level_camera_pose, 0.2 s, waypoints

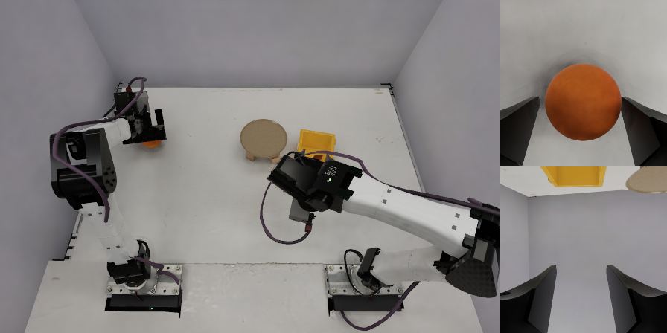R 171 627 382, 20 70 69, -97 3 26, 56. L -359 825 585, -8 79 61, 99 0 14, 92. Camera 870, 0 87 49, 100 0 0
R543657346520570569403503526056 L410706396492579561599500514092

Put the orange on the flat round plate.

L410707397491578562599500514092
